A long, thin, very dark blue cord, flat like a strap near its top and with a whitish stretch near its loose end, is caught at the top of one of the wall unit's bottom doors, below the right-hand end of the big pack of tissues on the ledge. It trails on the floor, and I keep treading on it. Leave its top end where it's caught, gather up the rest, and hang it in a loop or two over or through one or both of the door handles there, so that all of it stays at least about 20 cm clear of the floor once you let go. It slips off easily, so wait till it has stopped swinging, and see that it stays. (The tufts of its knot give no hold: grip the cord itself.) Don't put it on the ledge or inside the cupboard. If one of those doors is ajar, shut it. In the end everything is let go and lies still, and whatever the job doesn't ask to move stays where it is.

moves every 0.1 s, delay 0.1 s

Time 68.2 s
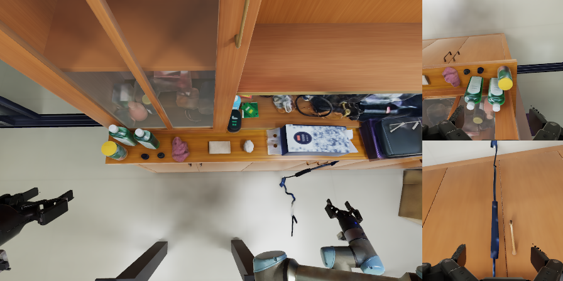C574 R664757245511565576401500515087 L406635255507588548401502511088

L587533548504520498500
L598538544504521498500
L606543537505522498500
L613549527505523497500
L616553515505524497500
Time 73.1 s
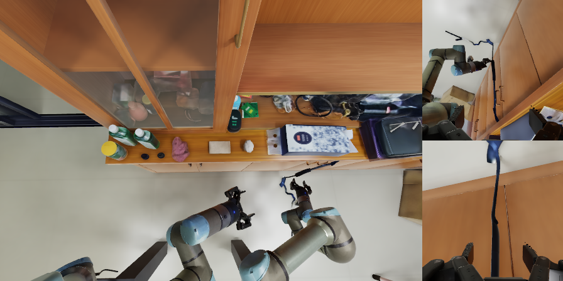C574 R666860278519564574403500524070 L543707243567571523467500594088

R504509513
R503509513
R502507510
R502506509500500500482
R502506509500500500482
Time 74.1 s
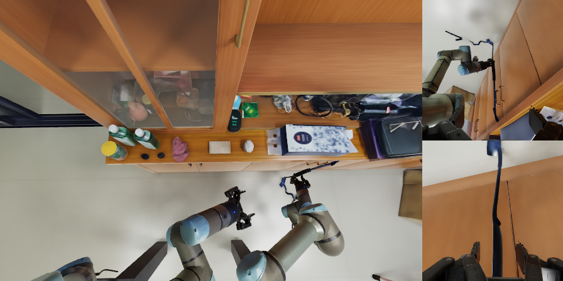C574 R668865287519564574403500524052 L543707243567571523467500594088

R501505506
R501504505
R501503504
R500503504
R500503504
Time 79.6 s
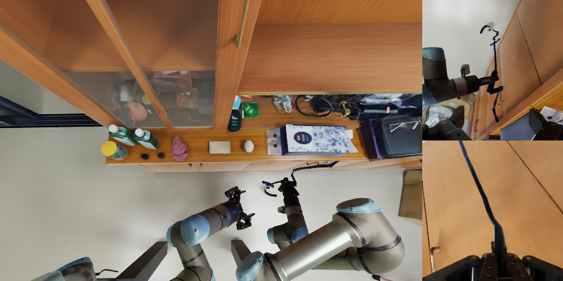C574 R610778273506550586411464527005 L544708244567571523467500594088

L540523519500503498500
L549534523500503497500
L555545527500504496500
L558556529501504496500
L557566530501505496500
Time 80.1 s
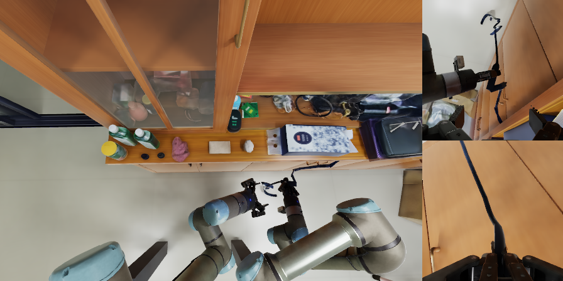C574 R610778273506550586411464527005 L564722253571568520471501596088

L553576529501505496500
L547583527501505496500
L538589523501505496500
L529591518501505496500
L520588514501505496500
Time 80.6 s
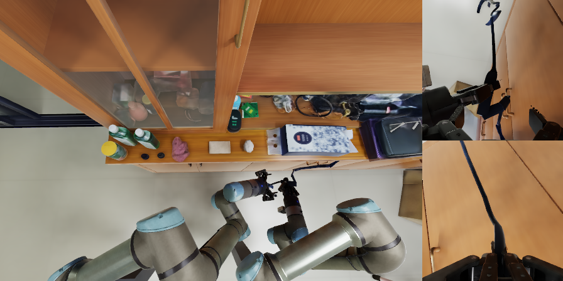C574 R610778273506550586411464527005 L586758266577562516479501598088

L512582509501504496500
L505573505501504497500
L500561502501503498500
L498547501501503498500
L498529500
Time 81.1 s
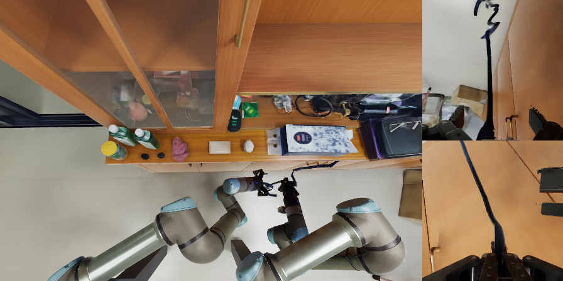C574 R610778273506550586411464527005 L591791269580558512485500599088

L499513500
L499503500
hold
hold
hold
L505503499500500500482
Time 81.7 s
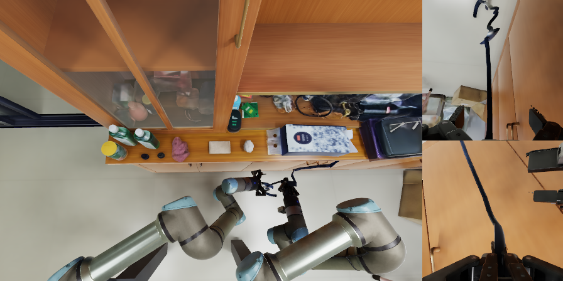C574 R610778273506550586411464527005 L590797269581557511486500599088

L511505499500500500482
L516507499500500500484
L516507499
L515508499
L514508498
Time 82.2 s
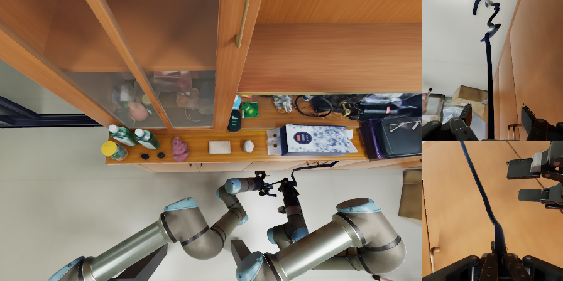C574 R610778273506550586411464527005 L595799269581557511486500599070

L513507498
L509505499
L509504499500500500482
L509505499500500500482
L510505499500500501483
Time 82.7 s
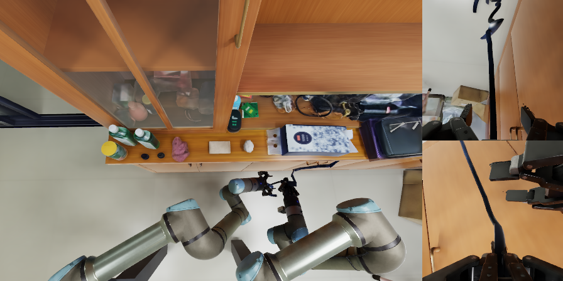C574 R610778273506550586411464527005 L600801269581557511486500599062

L509505499
L508504499
L508504499
L507504499
L506503499
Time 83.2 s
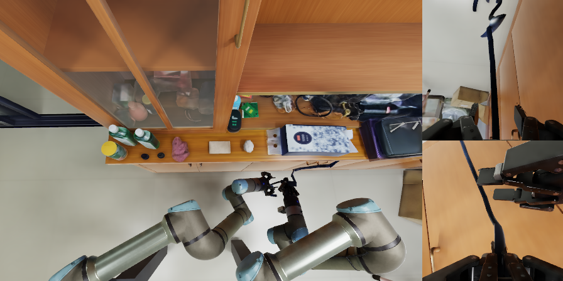C574 R610778273506550586411464527005 L604803269581558511486500599052

L505503499
L505503499
L505503499
L505502499
L504502500
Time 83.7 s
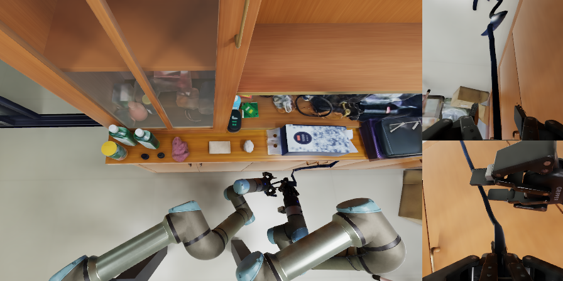C574 R610778273506550586411464527005 L606804269581558511486500599052

L504502499
L503502499
L503502499
L503502500
L503502499
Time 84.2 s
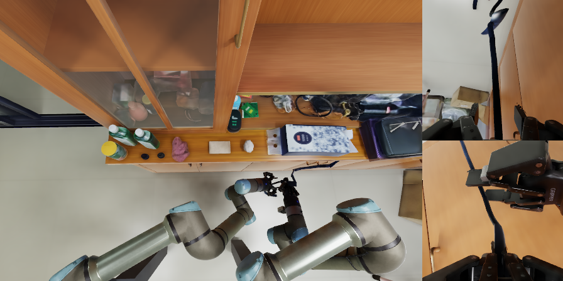C574 R610778273506550586411464527005 L608805269581558511486500599052

L503501499
L502501499
L502501500500500500483
L502502499500500500483
L502502499500500500467
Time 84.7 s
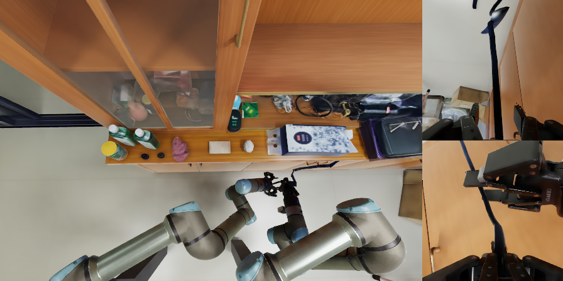C574 R610778273506550586411464527005 L609805269581558511486500599044

L502502499500500500481
L502501499500500500466
L503501499500500500481
L502501499499500500484
L501501500499500500494
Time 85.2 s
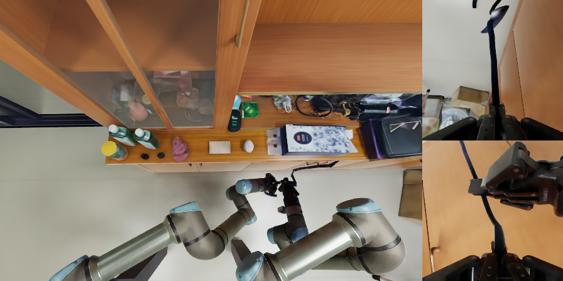C574 R610778273506550586411464527005 L610805269581557511486500599006

L500501499499500500494
L500501500500500500494
R500499500500500501514 L500500500
R500499500500500501513
R501499498500499499526 L500498500
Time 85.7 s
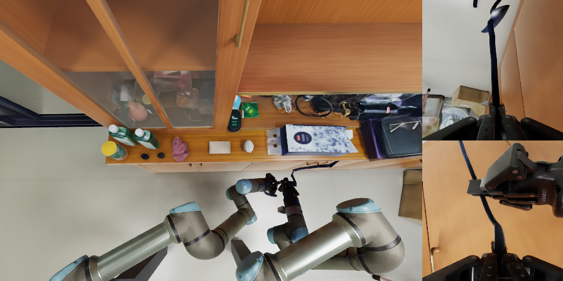C574 R610778273506550586411463527011 L610806269581557511486500599006

R502500496500498497514 L501497500
R503500491499496495518 L501496500
R503500487499494495506 L502494501
R504500484498493494510 L501488501
R505499485499493493505 L502484501
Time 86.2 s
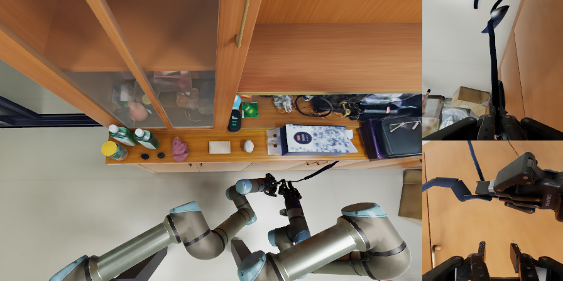C574 R611778269504551586408469522037 L609806268581558511486500599006

R504500485499493492510 L502480500
R504501486499493493506 L502480501
R502504487498493494511 L501479500
R501505489498494494505 L502479501
R501506490498495494507 L502480501
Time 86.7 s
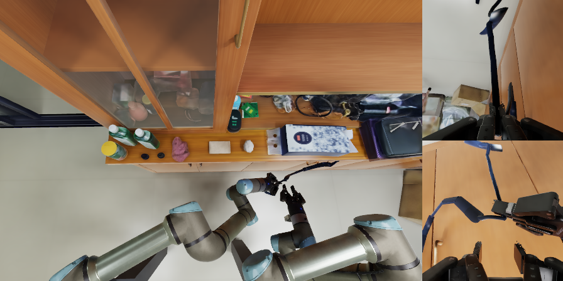C574 R613779263500552585403480512050 L609799268581558511486500599006

R500507491498496495500 L502480501
R499510493497497497500 L501480501
R498512494497498497500 L501479501
R497514496497498497500 L502480501
R496516497497498497500 L502480501
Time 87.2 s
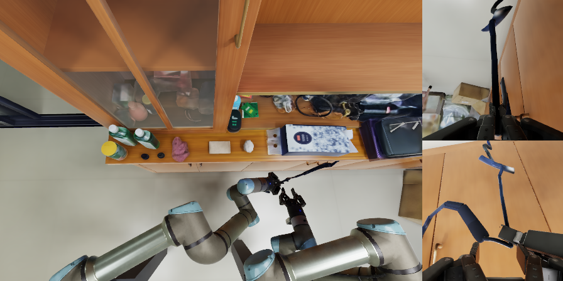C574 R613783259499556583401487508054 L609791268581558511486500599006

R496516498497499498505 L502480500
R496517498497499498505 L501479500
R496516498497499498506 L501479500
R496516499497499497500 L502480500
R496516499497499498500 L502480501
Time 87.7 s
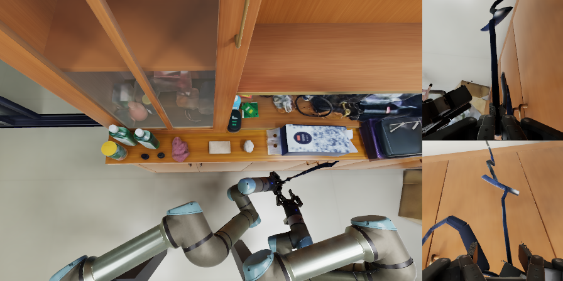C574 R611791258500560580401492506060 L609784268581558511486500599006

R496516498497499498500 L502480501
R496516498497499498500 L501480500
R496516498497499497500 L501481500
R498510499498499498500 L501486500
R498509499498499499505 L502487501
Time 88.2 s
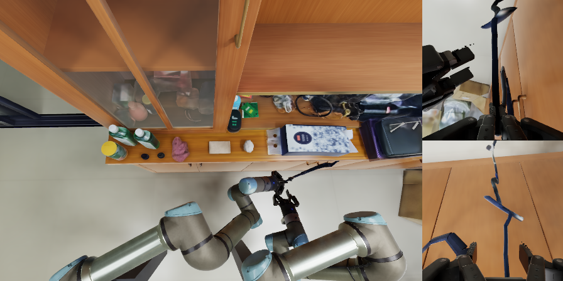C574 R610798257501563577400496505061 L609777269581558511486500599006

R497509499498500499505 L501487500
R497511499498500498500 L501486500
R497510499498500498500 L501487500
R498509499 L502487501
R498508499498499499500 L501488500
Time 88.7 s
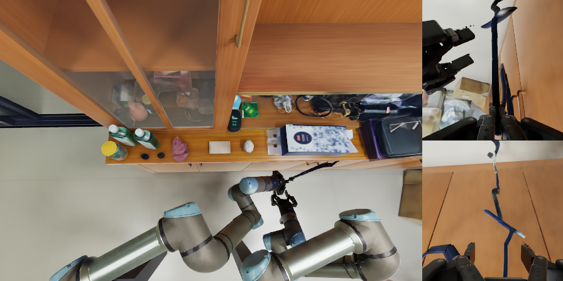C574 R608802257503566576400498505066 L610772269581558511486500599006

R498508499 L501489500
R499505500 L501490500
R500502500 L502489501
L501490500
L501491500
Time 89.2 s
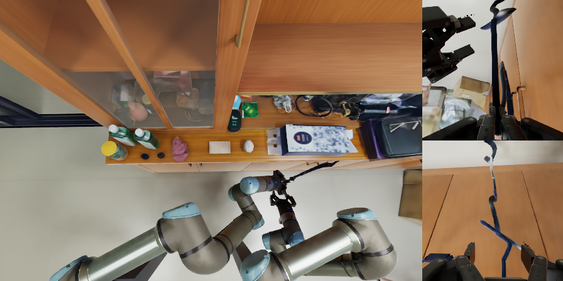C574 R608804257502567575400499504066 L610769269581558511486500599006

L501492500
L501492501
L501493500
L501494500
L501494500
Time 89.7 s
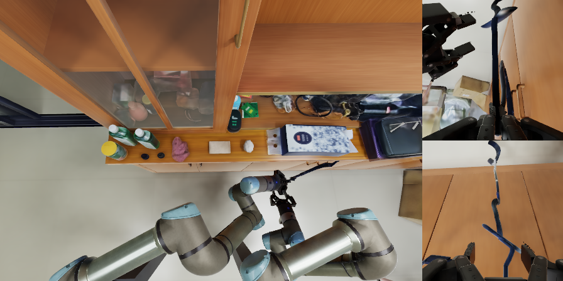C574 R608804257502567575400499504066 L610767269581558511486500599006

L501494500
L501493500
L501494500
L501494500
L501494500
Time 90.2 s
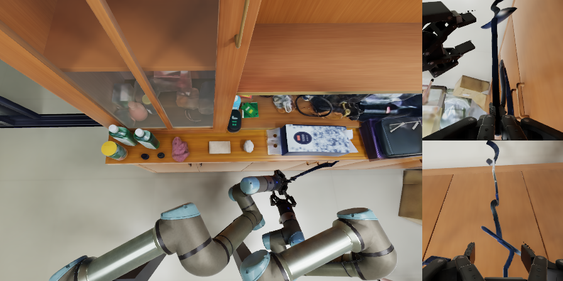C574 R608804257502567575400499504066 L610766268581558511486500599006

L501493501
L501493501
L501494500
L501494500
L501494500
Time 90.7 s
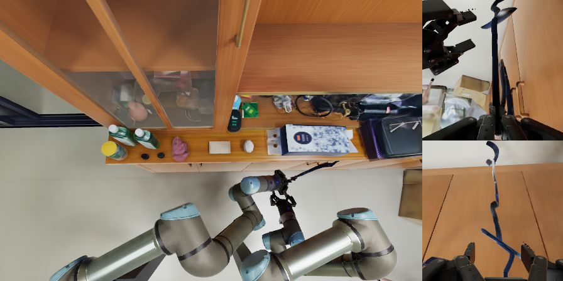C574 R608804257502567575400499504066 L610765268581558511486500599006

L501495501
L501496500
L501497500
L501497500
L501496500
L501497500
L501498500
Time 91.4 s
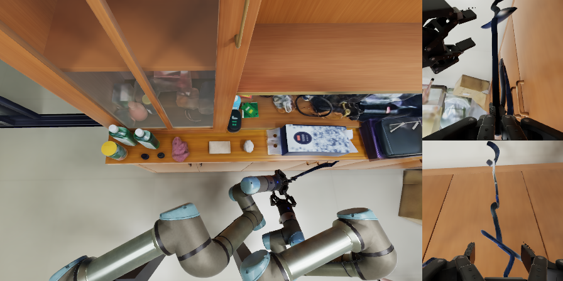C574 R608804257502567575400499504066 L610764269581557511487500599006

hold
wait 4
R500505503
R500510506
R500515508
R500516508
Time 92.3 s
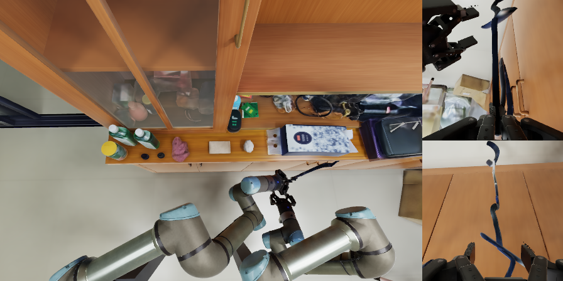C574 R608806258503566575400499504066 L610763269581557511487500599006

R500516508
R499515508
R499514508
R499514508499500500490
R499515508499500500490
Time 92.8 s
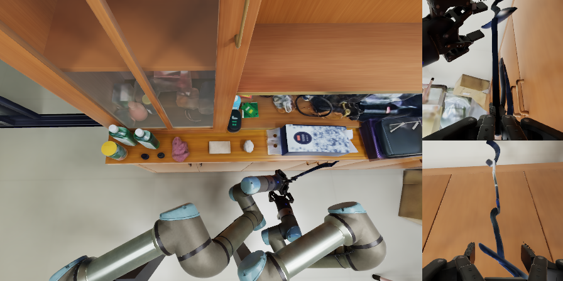C574 R609812262503567575400499504065 L610763269581557511487500599006

R499515507500500500491
R499514506
R500512506
R499511506
R499510505
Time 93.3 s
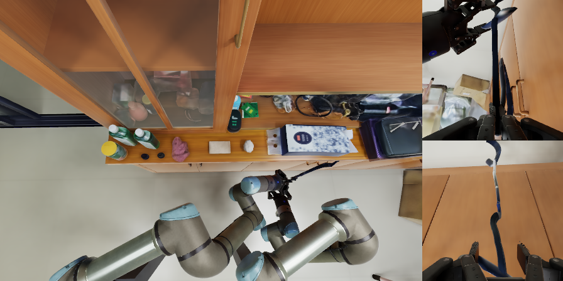C574 R609818265503566575400500504056 L610763269581557511487500599006

R499510504
R499508504
R499507503
R499506503499500500489
R499507502499500500489
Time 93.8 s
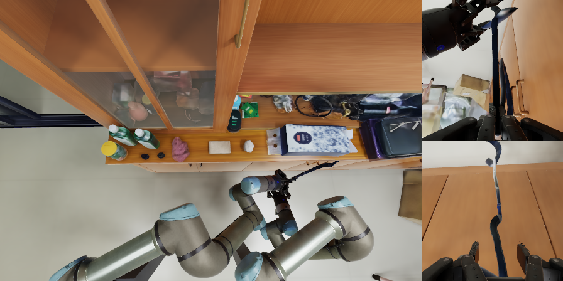C574 R609821267503567575400500504055 L610763269581557511487500599006

R499506503500500500490
R500506502
R499505502
R499505502
R499504502
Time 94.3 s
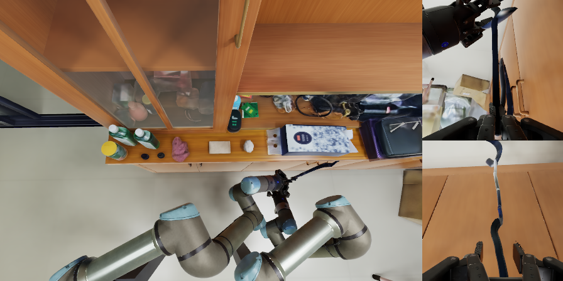C574 R609824268503567575400500504044 L610763269581557511487500599006

R499504502
R499504501
R499504501
R499504501
R499504501
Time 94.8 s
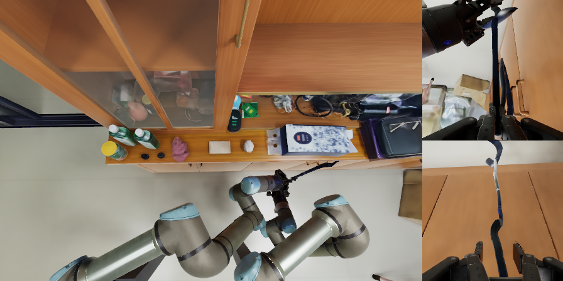C574 R609825269503567575400500504044 L610763269581557511487500599006

R499504501
R499503501
R499503501499500500485
R499503500499500500485
R499503500500500500472
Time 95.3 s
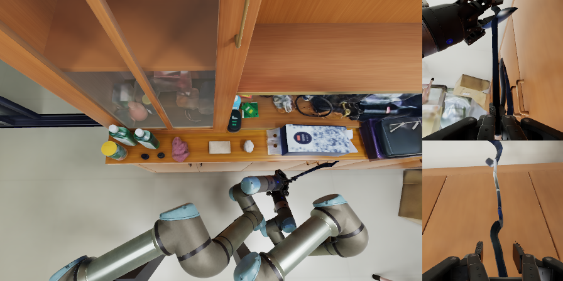C574 R609826270503567574400500504037 L610763269581557511487500599006

R500502501500500500485
R500502501500500500471
R500503501500500500484
R500501501500500500485
R499501501500500500495
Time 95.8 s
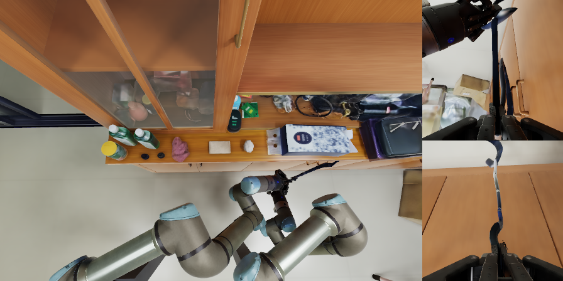C574 R609827270503567574400500504005 L610763269581557511487500599006

R499501500500500501495
R500501500500500500495
hold
R499499500 L500500500500500500514
R499498500 L500500500500500500511
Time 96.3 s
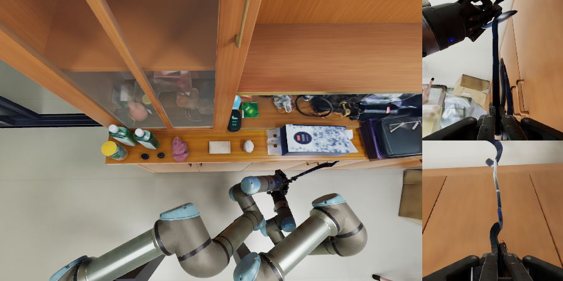C574 R609827270503567574400500504005 L610763269581557511487500599006

R499497500 L499499500500500500528
R501496500 L498499500500500500518
R502495500501501502495 L495497500500500500521
R502494501501502503495 L493494500500500500509
R503493501501504506500 L490492500500500500511
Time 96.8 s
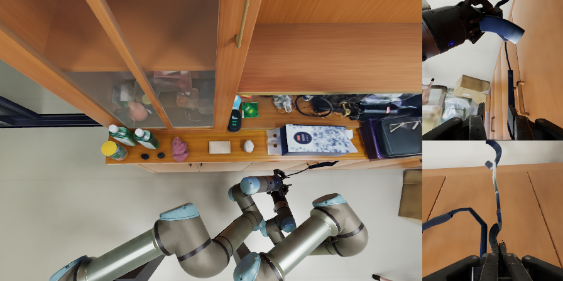C574 R609826270502567574400498504004 L609764268581558511487500599037

R503492501501506507495 L488491500500500500506
R504491501502508511495 L487490500501500499510
R505490501502510512495 L487490500501500499505
R506488501502511515495 L487491500501500499509
R506487501502513517495 L487491500500500500505
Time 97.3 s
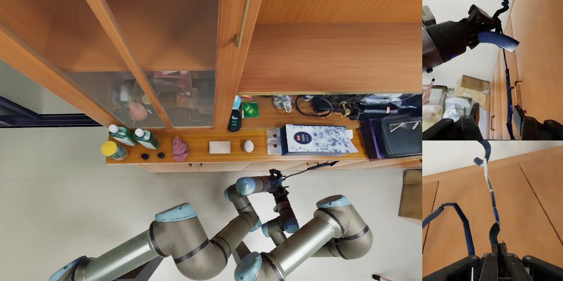C574 R610822270501565576403483516005 L603761268581558511487500599050

R507487501503513518495 L487491500500499499509
R507487501503514518495 L487491500500499499505
R507487501503513518495 L487491501500499498510
R507487502503514518495 L487492502500500498505
R507487502503513518495 L487492502501500498509
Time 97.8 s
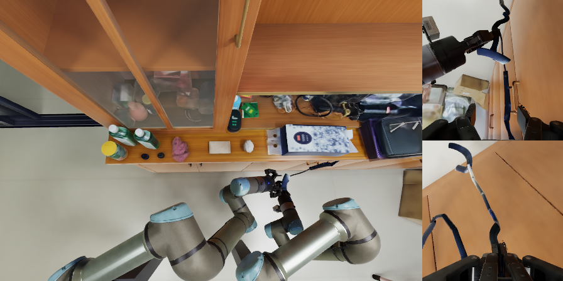C574 R613816271499562578417456534005 L597758267582557512486500599062

R507487502503513517495 L487493502501499498500
R507486501503513518495 L487492503501499497506
R507487501502514518495 L487493504500499497500
R507486501502514518495 L487493504501499496500
R507487501503513517495 L487493504501498496500
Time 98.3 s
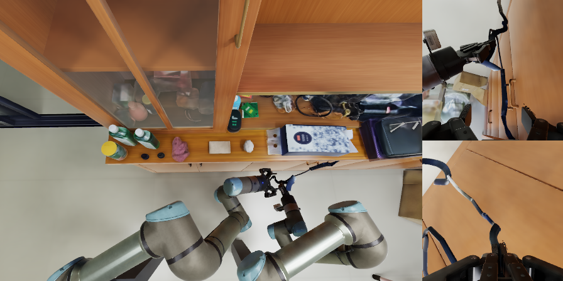C574 R615811271499559581441434547005 L591756268583554513485500599071

R507487501503513517495 L487494504501498495505
R507487501503513518495 L486496505500498496505
R507486502502513518495 L486496505501499495507
R507486501503513517495 L485498505501498496500
R507487502503513517495 L485498505501498495505
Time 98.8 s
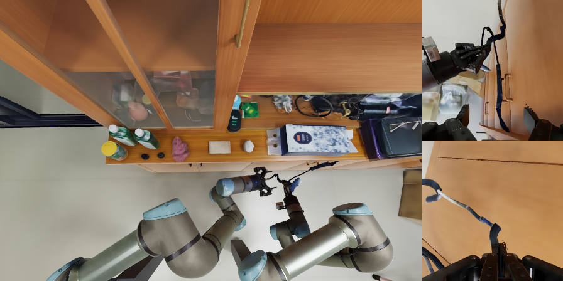C574 R618805272500555583473420553005 L585754270587547516482500598077

R507487501503513517495 L486497505500498495500
R508487501502512518495 L486497505501499495505
R508487501502511517495 L487498504501499496500
R506492501501508512495 L490499503
R504493501501507511495 L491499503500499497500
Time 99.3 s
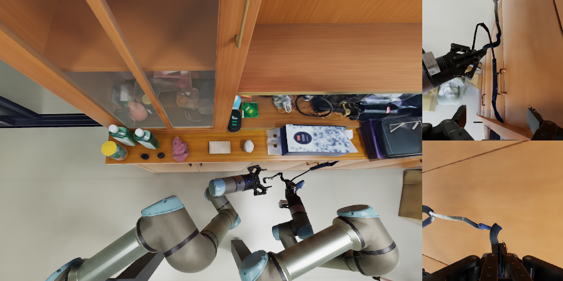C574 R621800272501553585506415552005 L579753272589541519480499598083

R505493501501507511495 L491499503500498497500
R505491501502508512495 L491498503500498497500
R505492501502507511495 L491499503500499498505
R505493501501506511495 L492499503500499498505
R505494501501506510495 L492499503501499497500
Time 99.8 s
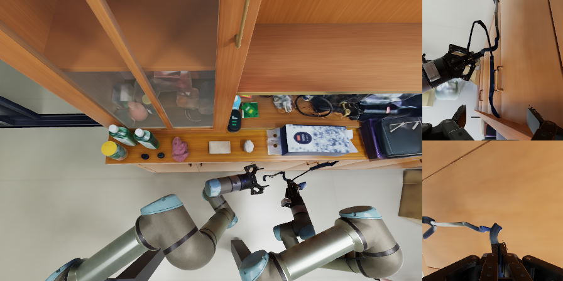C574 R623797272502551586526417549005 L576752273591537520478500598085

R504494500501505509495 L493499502
R503495500501504505495 L495500501
R503496500501503506495 L497500500
R503496501500503506495
R503495501501504508495
